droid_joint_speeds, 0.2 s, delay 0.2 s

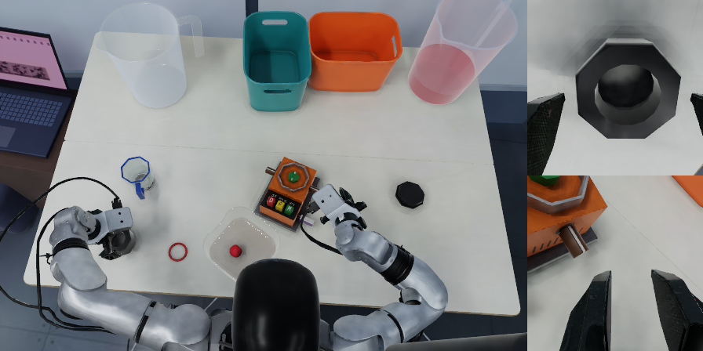R joints -49 -63 30 -35 78 69 -42, 333 -144 122, 82 8 -57, 44 -73 53, 26. L joints -76 90 -110 36 -44 -16 -60, 222 375 46, 7 -17 -98, -92 -39 0, 81. Camera -16 21 990, 41 1 -91, 5 -100 1

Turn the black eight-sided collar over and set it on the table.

[0.00, 0.00, 0.00, 0.00, 0.00, 0.00, 0.00, 0.68, 0.06, -0.07, 0.00, 0.07, -0.03, -0.03, 0.04, 0.00]
